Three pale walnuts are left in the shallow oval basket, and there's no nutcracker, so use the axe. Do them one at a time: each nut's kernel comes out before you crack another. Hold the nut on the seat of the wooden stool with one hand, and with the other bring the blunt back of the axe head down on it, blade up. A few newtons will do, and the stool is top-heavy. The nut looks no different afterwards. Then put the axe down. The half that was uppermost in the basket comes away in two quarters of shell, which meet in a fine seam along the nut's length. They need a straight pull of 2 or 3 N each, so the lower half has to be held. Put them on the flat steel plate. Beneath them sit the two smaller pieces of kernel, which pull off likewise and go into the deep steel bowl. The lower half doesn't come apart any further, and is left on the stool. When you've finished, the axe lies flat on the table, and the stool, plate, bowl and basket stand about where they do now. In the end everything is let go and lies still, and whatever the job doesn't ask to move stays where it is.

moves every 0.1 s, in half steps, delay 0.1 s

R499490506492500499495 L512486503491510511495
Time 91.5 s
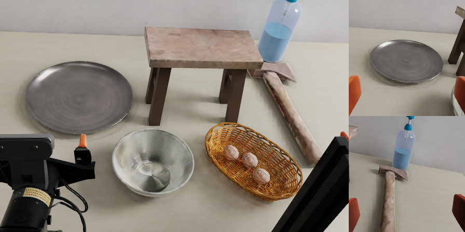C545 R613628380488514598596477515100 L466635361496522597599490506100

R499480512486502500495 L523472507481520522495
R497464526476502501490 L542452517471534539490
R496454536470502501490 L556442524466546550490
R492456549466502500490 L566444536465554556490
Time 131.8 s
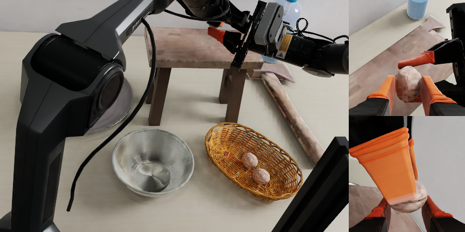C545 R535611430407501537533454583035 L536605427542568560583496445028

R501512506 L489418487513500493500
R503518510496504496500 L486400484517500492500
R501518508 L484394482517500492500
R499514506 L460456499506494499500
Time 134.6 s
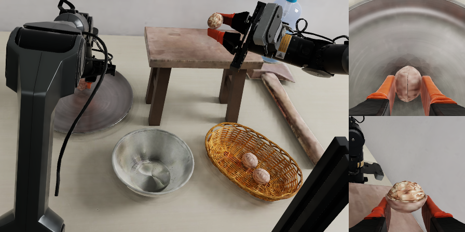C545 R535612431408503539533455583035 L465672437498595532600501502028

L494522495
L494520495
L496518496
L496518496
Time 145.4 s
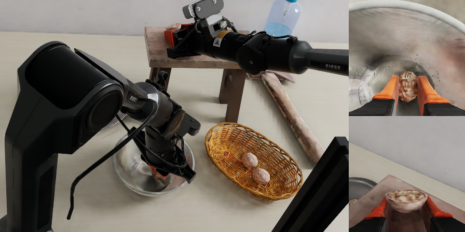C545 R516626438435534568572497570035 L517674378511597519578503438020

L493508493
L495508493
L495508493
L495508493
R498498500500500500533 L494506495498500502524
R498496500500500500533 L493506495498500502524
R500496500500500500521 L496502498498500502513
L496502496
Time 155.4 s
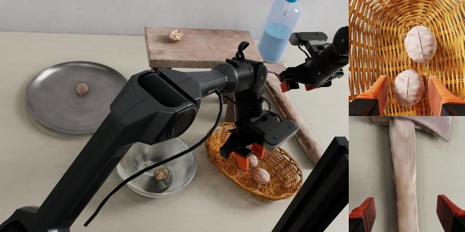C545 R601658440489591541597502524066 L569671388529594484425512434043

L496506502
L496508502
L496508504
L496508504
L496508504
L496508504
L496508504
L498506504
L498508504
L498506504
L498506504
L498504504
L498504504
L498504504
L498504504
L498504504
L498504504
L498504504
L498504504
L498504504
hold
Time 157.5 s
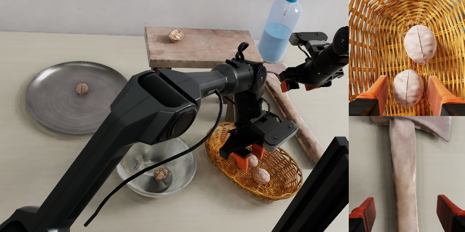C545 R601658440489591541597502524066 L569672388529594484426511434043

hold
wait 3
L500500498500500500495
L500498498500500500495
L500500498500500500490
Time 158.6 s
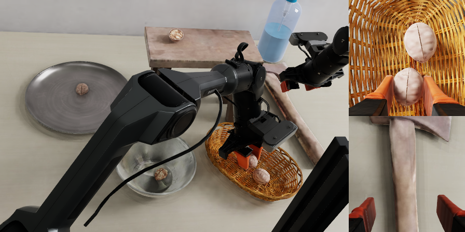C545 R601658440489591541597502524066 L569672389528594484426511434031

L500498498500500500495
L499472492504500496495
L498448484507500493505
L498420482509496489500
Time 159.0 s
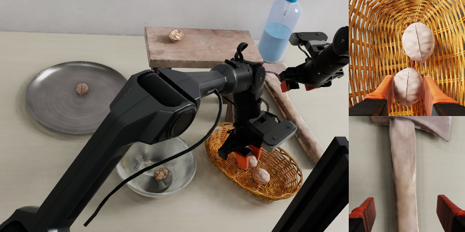C545 R601658440489591541597502524066 L568671388528595484426511433031

L502400482514494485500
L498404498516478486500
L495414511516464484500
L488432531516444484500
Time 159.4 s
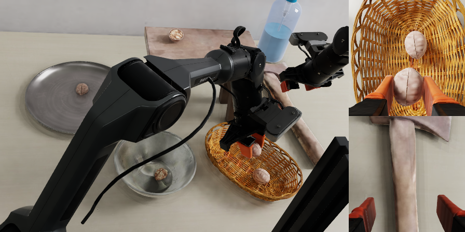C545 R601658440489591541597502524066 L566656387536593494435521427031

L483440546516432480500
L475444558515424476500
L471444563515422472500
L467442561514424465500
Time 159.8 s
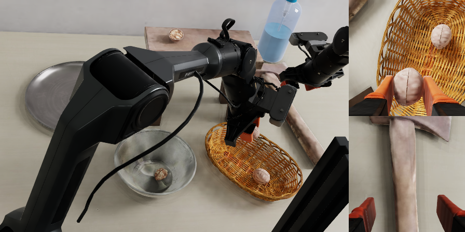C545 R601658440489591541597502524066 L562649394542589517470532410031

L465438556514426461500
L464430550513430455500
L463426546514432451500
L461420540512438445500
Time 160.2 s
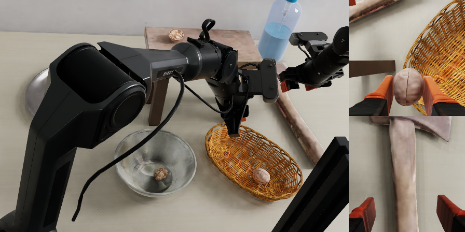C545 R601658440489591541597502524066 L555641402548578541515538409031

L462416534513442441500
L457412525511446437500
L454408519510446431500
R499512506 L450410518510452431500
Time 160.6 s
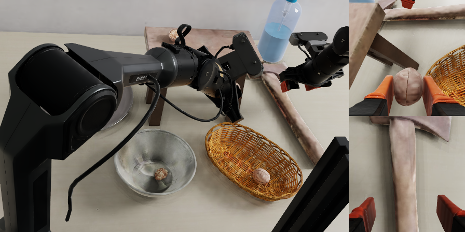C545 R601658440489591540597502524066 L548632405552563558550533420031

R497526512 L451412521510456431500
R492542519 L456424529509464439500
R489550529 L461434538508468447500
R488550533 L472452555508476463500
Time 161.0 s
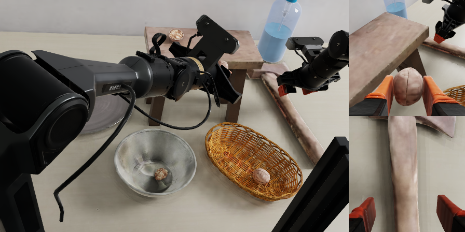C545 R600665441489592538597502524066 L540622410553541574578510439031

R490548533 L478466566509482475500
R491538529 L484484585508484485500
R493532527 L491494596507486491500
R494522521 L498502574507492495500
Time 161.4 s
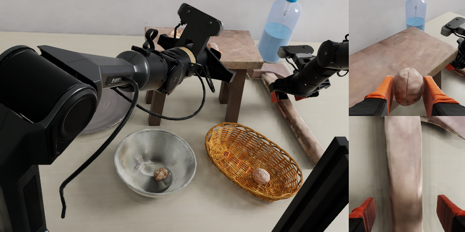C545 R599672445490592538597501524066 L536621420549535580584504447031

R494516519 L502510551507496495500
R494508515 L507510525507500495500
R494504513 L509508513507502495500
R495500511 L507504507
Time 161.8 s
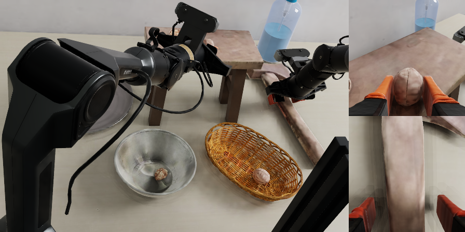C545 R599676446490592538597501524066 L536624428547533582586503449031

R495498509 L504508504
R497496510 L502506502
R497496508 L502506502
R497496508 L502508500
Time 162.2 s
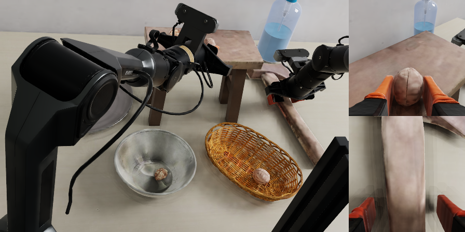C545 R599676447490592539597501524066 L536624428548531582586502449031

R497496508 L502508500
R497496508 L502506500
R497496508 L500506500
R497496508 L500506500
R497498506 L502508500
R498498504 L502506500
L500506500
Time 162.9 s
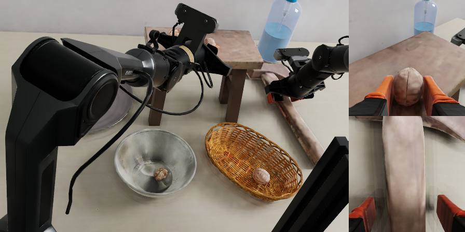C545 R598675447489591540597501523066 L536624428548531582586502449031

L502508500
L502506500
L500508500
R500500500500500500460 L500506500500500502490
R500500500500500500460 L502506500
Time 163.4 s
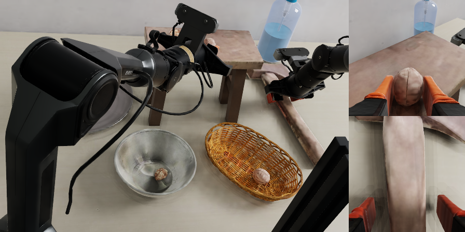C545 R598675447489591540597501524052 L536624428548531582586502449031

R500500500500500500460 L500508500500500502504
R500500500500500500463 L502506500
R500500500500500500463 L502508500
R500500500500500500463 L502506500
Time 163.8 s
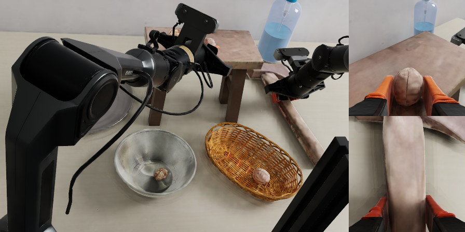C545 R598675448489591540597501524038 L536624428548531582586503448031

R497468524514500502490 L502504500
R495436548526502503490 L502500500
R496394538528502503490
R497352528532502506490
R498322516532500504490
R501306506532498504490
R503312508538494500490
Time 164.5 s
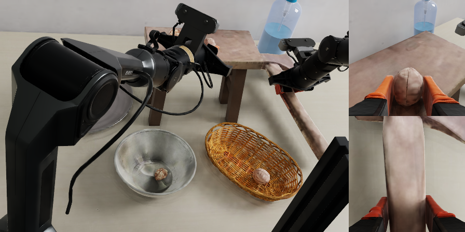C545 R598661447488589545597502523038 L536624428548531582586503449031

R505322513545492497490
R505320525561486491490
R507316531572482488490
R506312539582480483490
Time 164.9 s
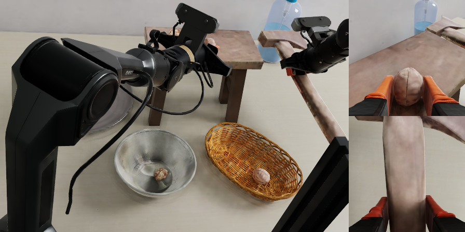C545 R599645446487581557595494529038 L536624428548532582586503449031

R503306541591478482490
R498306532591478482490
R495306524589480480490
R490306513587482478490
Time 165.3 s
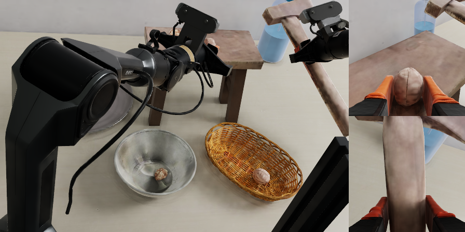C545 R599631448485562577589474538038 L536624428548532582586503449031

R487306507587482478490
R482304498588480472490
R479300492588480468490
R478300485587482464490
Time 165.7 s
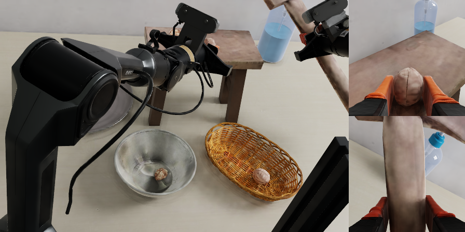C545 R597618448482541589578450539038 L536624428548532582586503449031

R480300480589484462490
R475302471589484460490
R470304464589484460490
R465306454590484456490
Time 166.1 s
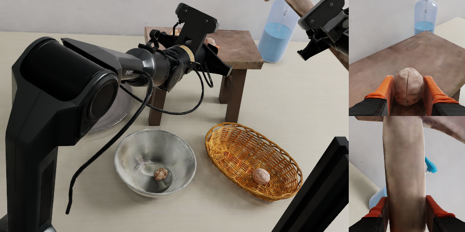C545 R592607445477521595558425531038 L536624428548532582586503449031

R462306443592486454490
R460306431594488454490
R456304423598490455490
R458314423593492462490
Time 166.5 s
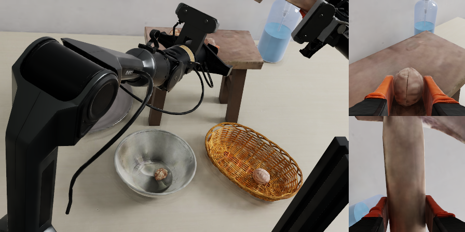C545 R586597440470504595534407515038 L536624428548532582586503449031

R460324427586494470490
R465342438574492484490
R468358448563492493490
R456382459552488504490
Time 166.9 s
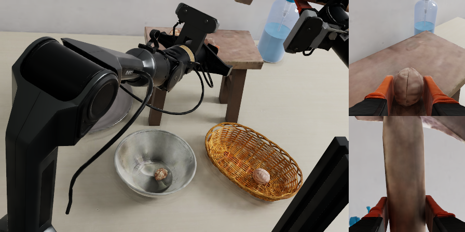C545 R576587434461487591510401490038 L536624428548532582586503449031

R447400470543486509490
R460440481539490512490
R473468487535492514490
R494488485534496516490
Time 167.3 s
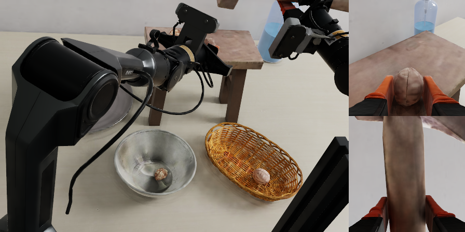C545 R567592433454485588509401487038 L536624428548532582586503449031

R508500485534498516490
R506500487524500505490
R501494490513500495490
R498490496504500486490
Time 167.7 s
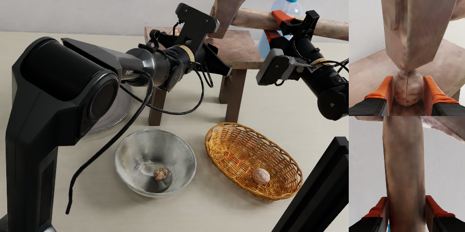C545 R567608433454490588506401492038 L536624428548532582586503449031

R494506501497498477490
R494502499498498480490
R496498498504498480490
R494498495506498481490
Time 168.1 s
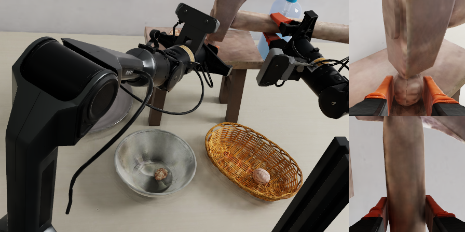C545 R567608434454493589506400496038 L536624428548532582586503449031

R494496495508498481490
R494496495508498481490
R494496495508498481490
R494496495508498481490
R494496495508498481490
R494496495508498481490
R496498496508498481490
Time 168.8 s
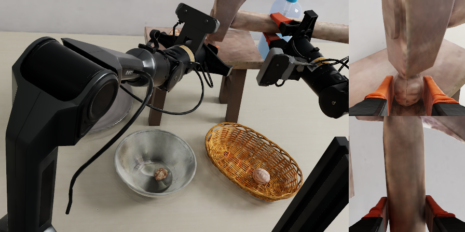C545 R567608434454494589505400496038 L536624428548532582586503449031

R496500496508498483490
R498504498506500487490
R498506498503500490490
R498506498501500490490
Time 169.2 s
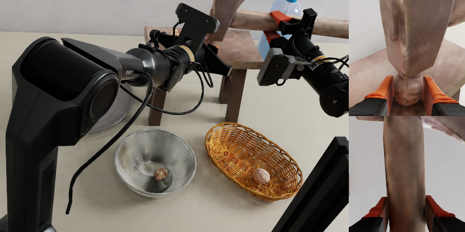C545 R567607434453493588502400493038 L536624428548532582586503449031

R501470494508500497490
R503434490516500502490
R508380485529500511490
R510326479540498523490
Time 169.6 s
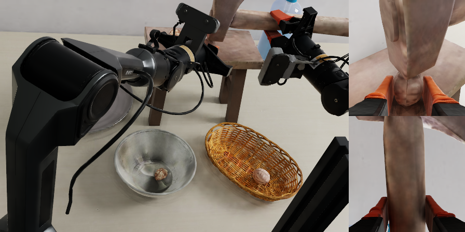C545 R567606433453495588497400493038 L537624428548532582586504448031

R539300476543504533490
R570276472545510543490
R583300477537512550490
R584336485526512553490
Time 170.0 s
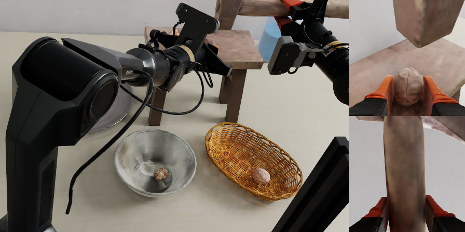C545 R572591432456488589497401485038 L537624428548532582586504448031

R576386503505510559490
R570420518491508565490
R568444536477508578490
R565452546472508585490
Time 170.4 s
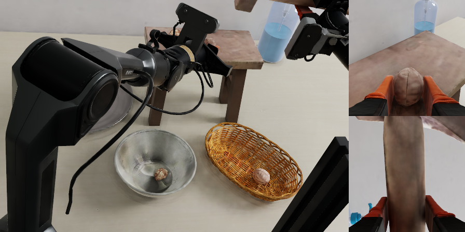C545 R580592435463493593510401497038 L537624428548532582586503449031

R559454549474512588490
R553456546478514584490
R548458542483518581490 L498488500
R548458540483522581490 L498476502
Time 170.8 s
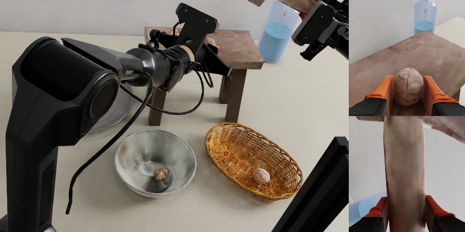C545 R589603443473515595543414526038 L537624428548532582586503449031

R542460539483524579490 L501464508492498503500
R536462538483524577490 L504450517485496506500
R532466540484526573490 L504440521477496509500
R528470539482528568490 L504440519473496511500
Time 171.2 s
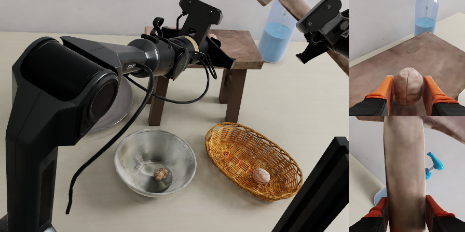C545 R594615446480535591569439539038 L538620430546540579586501450031

R524474539483528560490 L497448510466496514500
R522478539482530554490 L490454501464496516500
R520484538480532550490 L487460488466498514500
R518488538480534548490 L484460482470498513500
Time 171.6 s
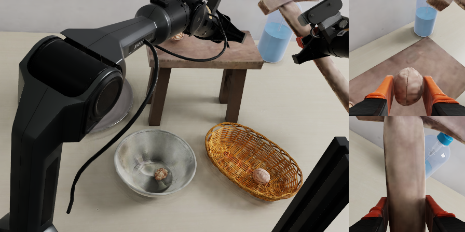C545 R597627448483556581583463542038 L538612431541558570587499451031

R513496532477536544490 L486466478477500509500
R509504527474536537490 L488470481481500506500
R504516521468538535490 L490476485487500505500
R500530516464540532490 L491480489494500503500
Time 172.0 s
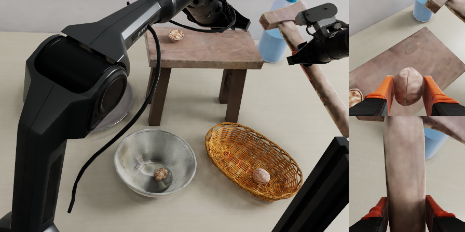C545 R599640447488576564592484536038 L537608428537569562587497451031

R498534522473536529490 L493484495
R495536528481532524490 L494486499
R493542547498526520490 L496486502
R491548563510524519490 L496486502
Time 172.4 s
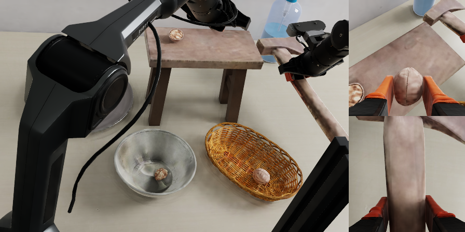C545 R599656444491589544596495528038 L537608427537570561587497451031

R490546569518520518490 L496486502
R490538569522520517490 L496486502
R495526548518518516490 L496486502
R499516528511518513490 L496486502
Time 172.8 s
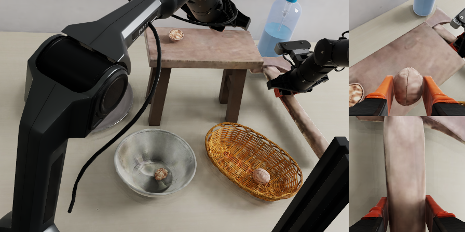C545 R598671448491590542596497527038 L537608427537570561587497451031

R501508512505518513490 L496486502
R501502506501518510490 L496488502
R502506500499518510490 L498488502
R502514496495518509490 L498490500
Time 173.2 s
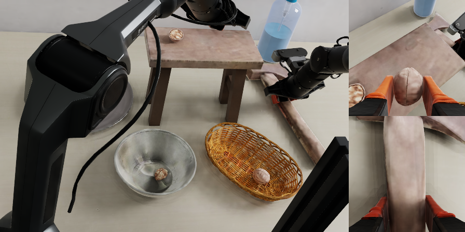C545 R598675447491591541596497527038 L536608427537570561587497452031

R502512496495518509490 L498492500
R502510496497518510490 L498494500
R502512498497518510490 L498494500
R502512496497518510490 L498494500
R502510498497518510490 L498494500
R502512496497518510490 L498494500
R502512496497518510490 L498494500
R502512498497518510490 L500494498
R502512496497518510490 L500496498
R502510496497518510490 L500496498
R502512496497518510490 L500496498
R502512498497518510490 L500496498
R502512498497518510490 L500496498
R502510496497518510521 L500496498
R502510496497518510521
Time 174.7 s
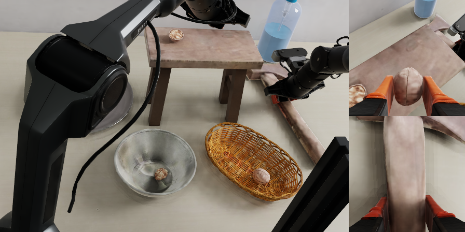C545 R598675447491591541596497527039 L536607427537570562587497452031

R502510498497518510518
R502510496497518510500
R504478486497518510500
R505444476497518510500
